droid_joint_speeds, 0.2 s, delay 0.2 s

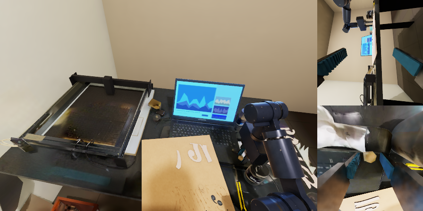R joints 141 -103 87 69 -6 -120 -76, 523 -385 38, 1 1 -100, -100 8 -1, 40. L joints -34 -110 104 -78 58 -65 88, 218 89 12, 72 -68 10, 12 -2 -99, 92. Torso joints 529. Base. Camera 152 3 687, 75 1 -66, 1 -100 1

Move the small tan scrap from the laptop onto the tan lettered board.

[0.00, 0.00, 0.00, 0.00, 0.00, -0.02, 0.00, 0.66, 0.00, 0.00, 0.00, 0.00, 0.00, 0.00, 0.00, 0.00, 0.000, 0.000, 0.000, 0.00]
